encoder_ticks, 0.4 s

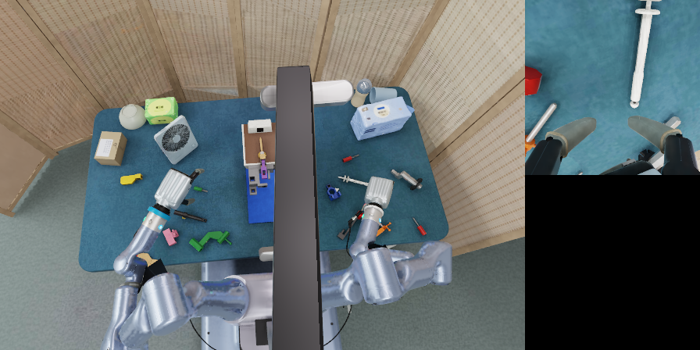R joints 8 -94 22 -103 130 -88 111, 335 -411 78, 19 -23 -96, 92 -30 25, 29, tips 3 73 131, 5 125 138, -7 87 84, -25 86 81, -44 91 80. L joints 24 -106 -80 -108 29 -34 111, 349 211 241, 35 -47 -81, 73 -40 55, 92, tips -1 41 137, -2 150 145, 11 83 87, 29 84 82, 48 90 80. Camera -38 22 1253, 37 -2 -93, -8 -100 -1
2137,974,2296,873,3522,1045,3306,29,3,73,131,5,125,138,-7,87,84,-25,86,81,-44,91,80,2321,843,1142,823,2374,1659,3310,92,-1,41,137,-2,150,145,11,83,87,29,84,82,48,90,80

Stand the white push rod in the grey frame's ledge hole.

2194,862,2343,1038,3554,1065,3286,26,3,73,131,5,125,138,-7,87,84,-25,86,81,-44,91,80,2459,813,1154,753,2380,1715,3324,98,-1,41,137,-2,149,145,11,83,87,29,84,82,48,90,80
